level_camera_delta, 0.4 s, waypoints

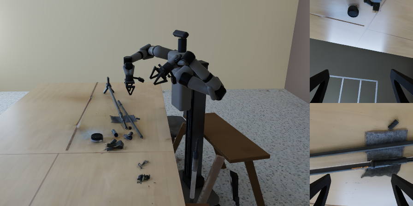R -188 645 2013, -1 100 2, 19 2 -98, 85. L -8 437 1590, -75 64 -13, 27 13 -95, 86. Camera 833, 0 34 94, 100 0 0

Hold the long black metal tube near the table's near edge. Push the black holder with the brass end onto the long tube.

R490530505495552493480 L469609467541515485484
